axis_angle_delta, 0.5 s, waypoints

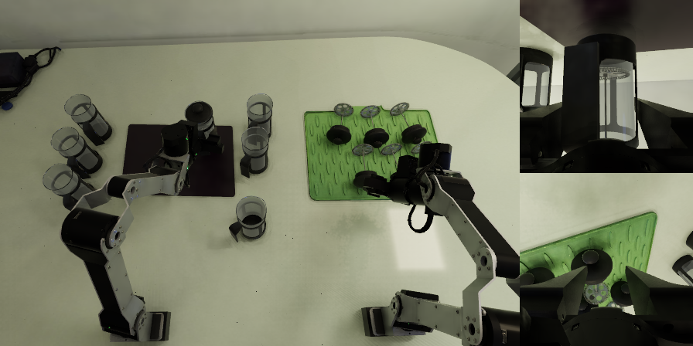R 301 -279 107, 40 29 -87, 12 92 37, 47. L 503 163 95, 87 -23 -44, 25 97 0, 68. Camera -4 6 867, 42 0 -91, -2 -100 -1

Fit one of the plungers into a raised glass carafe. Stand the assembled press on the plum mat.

right position: 0.2 -2.3 -1.3; rotation: -0.38 -0.93 0.00 4.2; gripper: 4.8
left position: 2.3 -0.3 -2.7; rotation: 0.14 -0.15 0.98 3.6; gripper: 2.7
